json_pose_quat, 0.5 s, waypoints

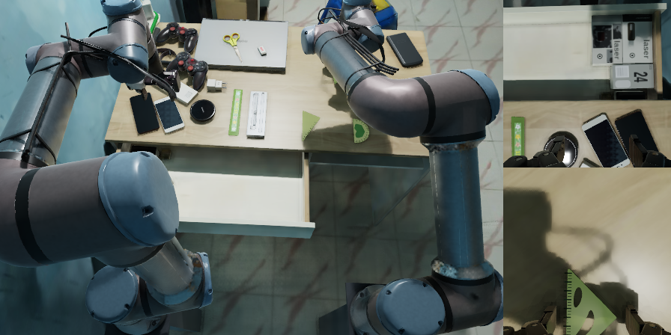R 816 -248 9, 0 0 -100, 60 80 0, 75. L 520 300 213, 0 0 -100, 3 100 0, 72. Camera -84 -6 997, 45 4 -89, 5 -100 -2
{"right": {"position": [0.816, -0.248, 0.009], "rotation": [0.001, -0.319, -0.948, 0.002], "gripper": 0.075}, "left": {"position": [0.520, 0.300, 0.213], "rotation": [0.002, 0.014, 1.000, 0.000], "gripper": 0.072}}

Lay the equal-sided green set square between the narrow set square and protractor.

{"right": {"position": [0.815, -0.248, 0.009], "rotation": [0.000, -0.320, -0.947, 0.002], "gripper": 0.059}}
